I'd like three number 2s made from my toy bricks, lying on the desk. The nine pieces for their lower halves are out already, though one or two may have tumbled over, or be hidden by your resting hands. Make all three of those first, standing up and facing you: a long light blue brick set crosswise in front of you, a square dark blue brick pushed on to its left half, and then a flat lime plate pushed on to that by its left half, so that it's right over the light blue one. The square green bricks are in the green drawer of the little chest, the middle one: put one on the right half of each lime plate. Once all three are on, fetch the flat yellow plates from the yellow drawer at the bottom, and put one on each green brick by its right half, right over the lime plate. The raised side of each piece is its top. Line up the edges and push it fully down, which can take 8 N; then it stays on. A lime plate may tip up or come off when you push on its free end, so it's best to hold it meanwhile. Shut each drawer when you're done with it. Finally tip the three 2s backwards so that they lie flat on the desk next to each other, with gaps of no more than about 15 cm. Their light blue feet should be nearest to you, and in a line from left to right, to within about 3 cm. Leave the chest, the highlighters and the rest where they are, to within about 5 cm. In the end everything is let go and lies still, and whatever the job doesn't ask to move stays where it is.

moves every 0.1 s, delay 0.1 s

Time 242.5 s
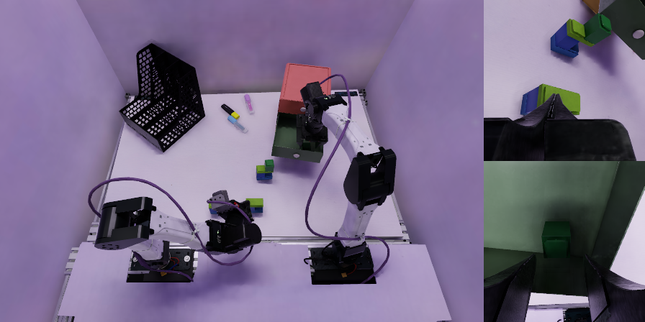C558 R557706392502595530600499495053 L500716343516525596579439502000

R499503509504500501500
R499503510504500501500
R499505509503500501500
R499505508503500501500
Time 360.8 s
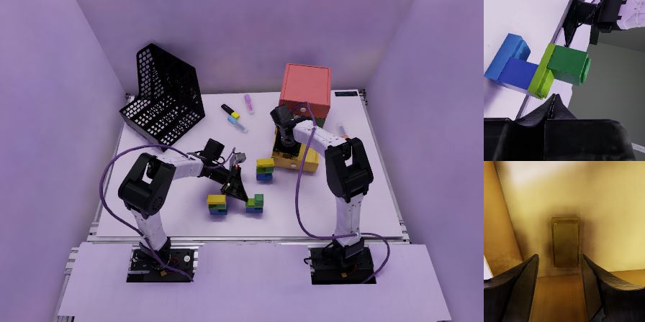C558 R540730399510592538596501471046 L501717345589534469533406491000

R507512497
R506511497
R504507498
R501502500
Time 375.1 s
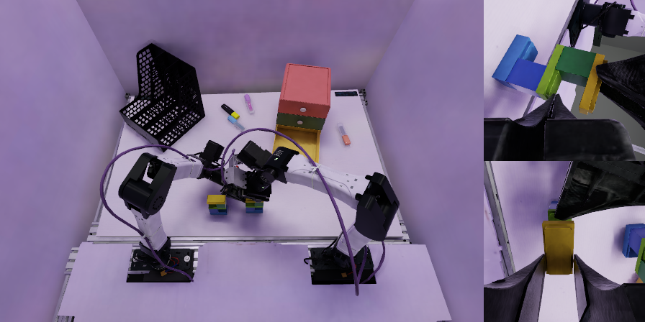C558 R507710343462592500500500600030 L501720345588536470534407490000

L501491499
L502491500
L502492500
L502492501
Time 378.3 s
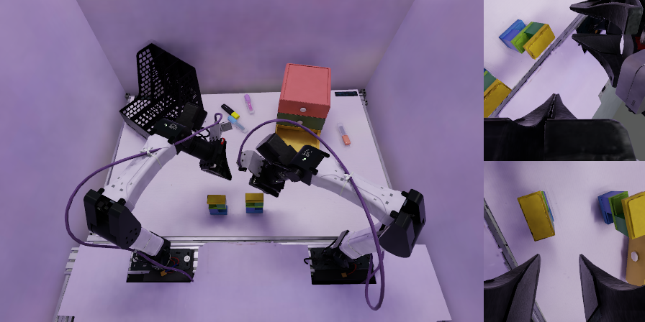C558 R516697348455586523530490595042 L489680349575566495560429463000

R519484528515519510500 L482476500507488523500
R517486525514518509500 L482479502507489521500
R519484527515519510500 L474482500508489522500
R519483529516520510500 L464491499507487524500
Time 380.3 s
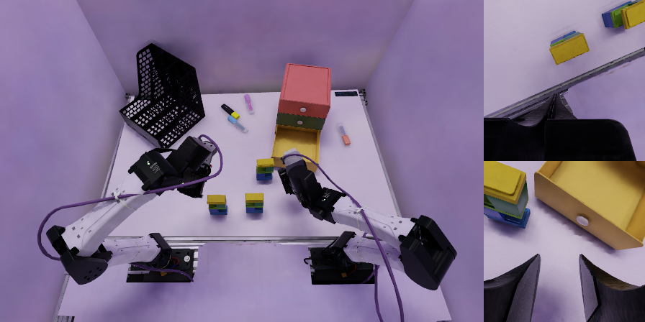C558 R540716367483549585593479531042 L466685339524588540591494459000

R512501522524531517500 L494509514505492505500
R511500522525531518500 L494508512504494505500
R512500522525531519500 L495505510503495504500
R511495526523527518500 L497502507502497503500
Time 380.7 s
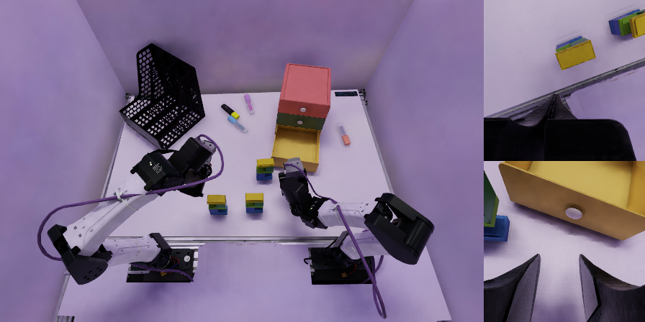C558 R543727370501537593598482507042 L465687341520588544593498464000

R511489530522524517500 L498502505
R510480536518517515500 L499502502
R510476541515513512500
R509473550512509510500
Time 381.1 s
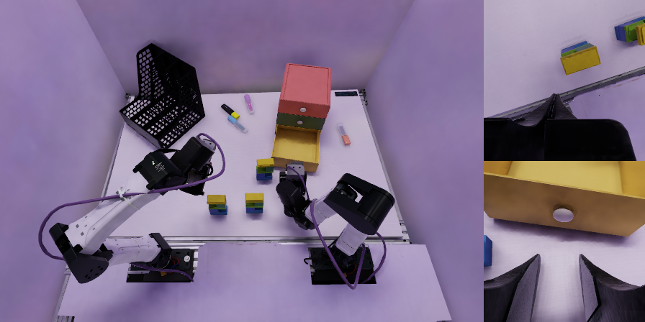C558 R545732376514528595599490489042 L464687342517587546594500466000

R504474555510505507500
R500480543508501504500
R500484542506499502500
R501484545506499501500
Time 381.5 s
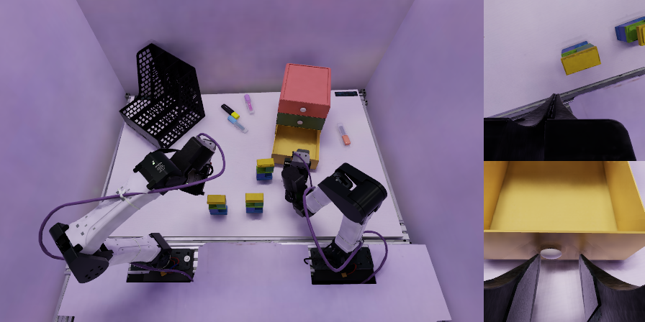C558 R549730388519524595598497482042 L464687342516587546594500466000

R500483541506500501500
R502482545506500501500
R502482546505499501500
R502482541505499501500
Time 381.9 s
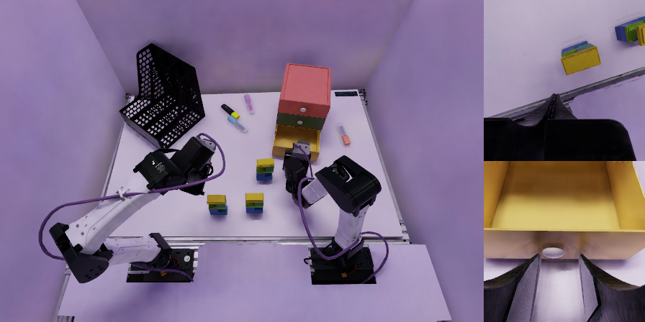C558 R550730398519524595598497482042 L464687342516587546594500466000

R503482543505499500500
R503484539505499499500
R503486539504500499500
R504486537504500499500
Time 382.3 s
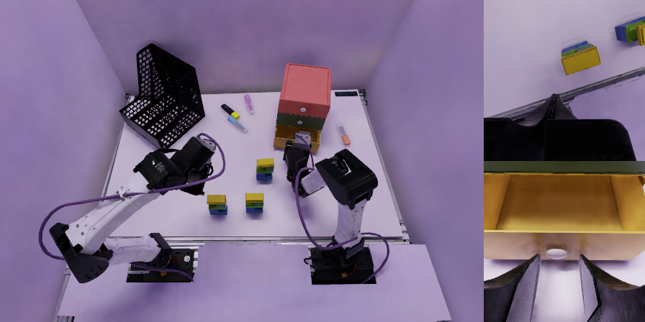C558 R551730408518523596598499482042 L464687342516587546594500466000

R503486531504500499500
R503486527504500499500
R503486524504500499500
R503486521503500499500
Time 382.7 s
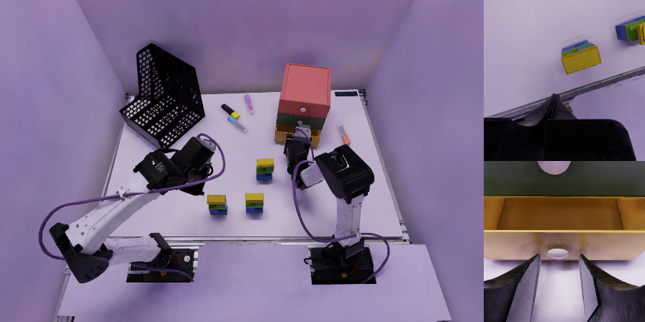C558 R552730415518523596598499482042 L464687342516587546594500466000

R503486520504500499500
R503486519504501499500
R504486520504501499500
R504485521504501499500
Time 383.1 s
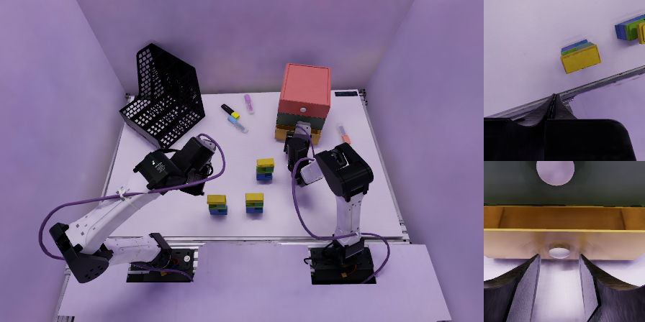C558 R552730418517524596599499483042 L464687342517588545594500466000

R504484518504501499500
R504484515504501498500
R503484512504501498500
R503484512504502498500
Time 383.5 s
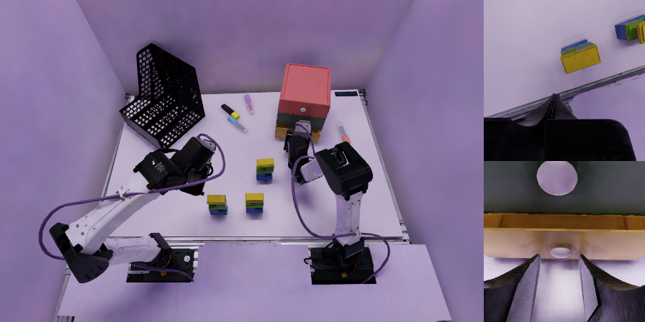C558 R553730420516524596599499484042 L464687342517588545594500465000

R503484512505502499500
R503484512505502499500
R504485510505502499500
R504488507504502499500
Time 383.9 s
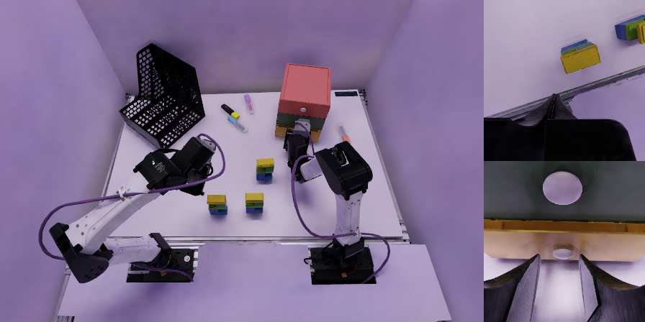C558 R552729421516523596599499484042 L464687342517588545594500465000

R504492504503502500500
R503494502
R502495501
R502496501
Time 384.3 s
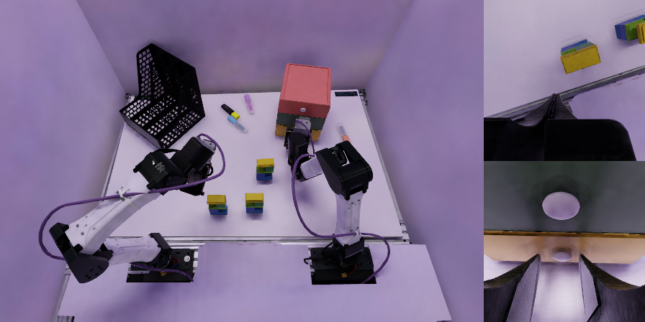C558 R553727422517521596599498483042 L464687342517588545594500465000

R501498500
hold
hold
hold
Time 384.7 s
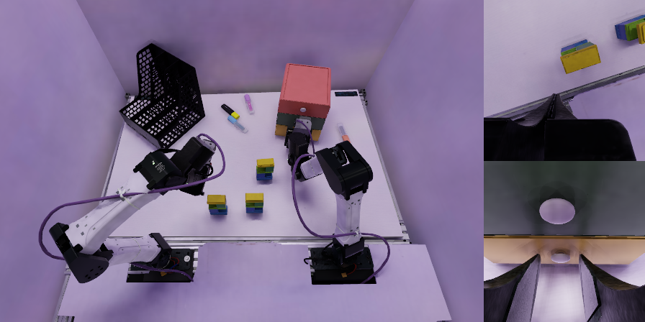C558 R553726423518520596598499482042 L464687342517588545594500465000

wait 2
R495501486498497500500 L504503502508497498540
R491501472496495500500 L508506503516494497540
R487496459491490499500 L511509504522491496540
R485487451487485499500 L510509508526487494540
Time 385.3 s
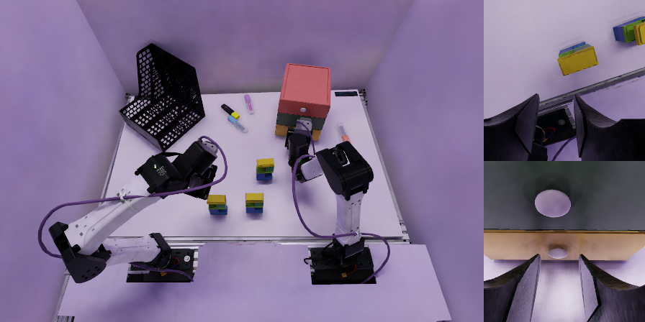C558 R554727420518521596598498482042 L466689341517585549593502464040

R483483461489485500500 L506504513523486494540
R482484461486482499500 L506503517524484493529
R482497456481480497500 L506502517526484493506
R485512456479482496500 L505502514523486494500
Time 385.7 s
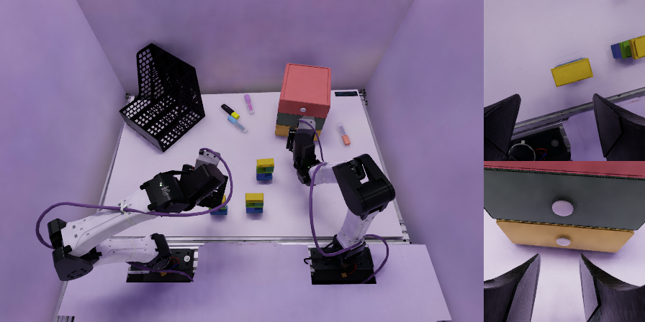C558 R551716412507524597600499493042 L469692341516574565595505471081

R484508452478480495500 L505502514524486493500
R483507450477479495500 L504501515526484491500
R485511454478481494500 L502501514523486493500
R484504452479480495500 L502502512524486492500
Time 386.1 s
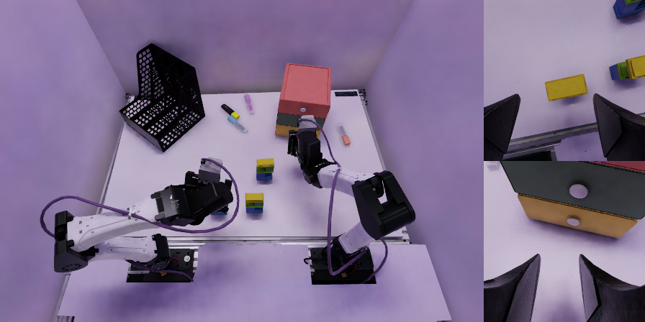C558 R548711402494537593600497507042 L472695342513560579597507478082

R482500453479479495500 L501501513525485492500
R483499458481481496500 L499503511523486493500
R484494460483481497500 L498506509522488495500
R486497462484483497500 L495503510521488494500
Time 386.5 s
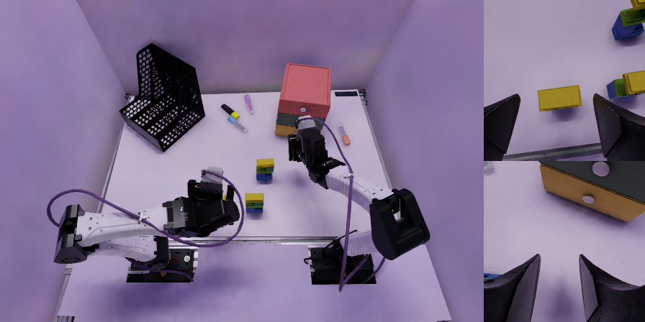C558 R546708393483549586598496521042 L474697343510545589599505486082

R487501463484484497500 L494503509520489495500
R488500466486486497500 L494503508518490495500
R490501472489488498500 L494500507515492496500
R491501475491489498500 L493501506511494497500
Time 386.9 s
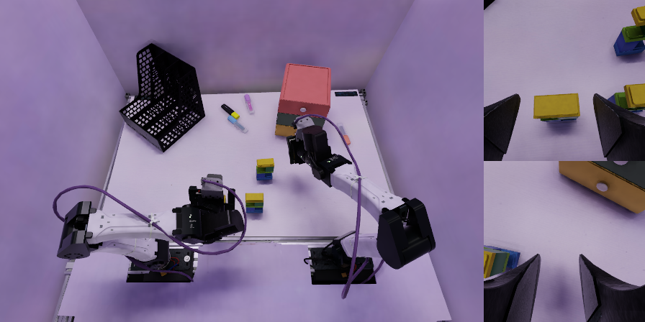C558 R544705387476558578595497531043 L475699344505533594600503493082

R492500478492490499500 L493502505509495498500
R492498479493491499500 L493505504507496500500
R491495480493491500500 L493507503506496501500
R492494480494491500500 L493508502506497501500
